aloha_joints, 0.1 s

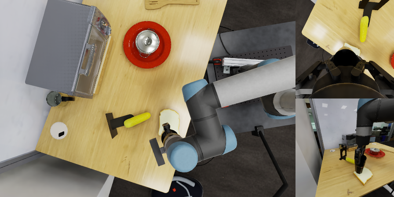R joints -171 -82 103 -110 -90 -2, 494 215 172, -1 0 -100, 20 -98 0, 72. Camera 569 70 921, -1 -5 -100, -99 15 0
[-2.982, -1.436, 1.793, -1.920, -1.570, -0.039, 0.85]

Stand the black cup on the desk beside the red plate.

[-3.118, -1.570, 1.936, -1.935, -1.570, -0.173, 0.38]
